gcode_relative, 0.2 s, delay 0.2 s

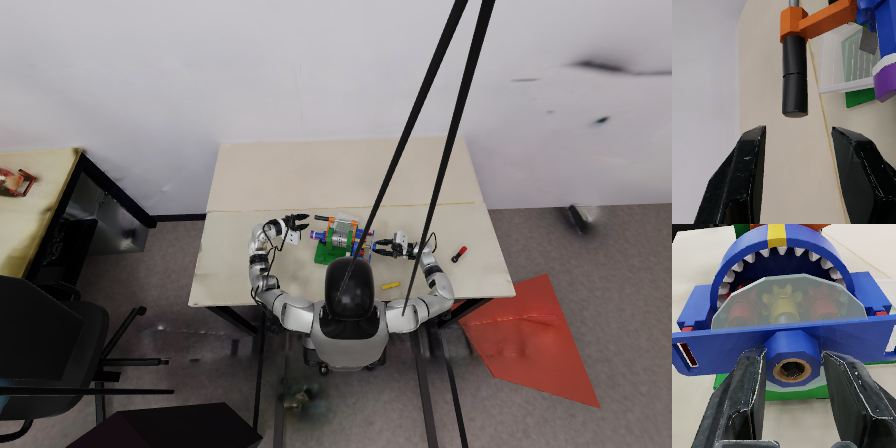R 296 -107 100, 16 97 -21, 98 -17 -4, 28. L 367 151 172, 49 -80 -35, -49 8 -87, 33. Camera -179 24 1119, 49 2 -87, 1 -100 -1

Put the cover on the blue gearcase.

T1 G91 G1 X0.2 Y0.9 Z0.3 A0.0 B0.0 C0.0 S0.0
T2 G91 G1 X0.0 Y0.0 Z0.0 A0.0 B0.0 C0.0 S31.7
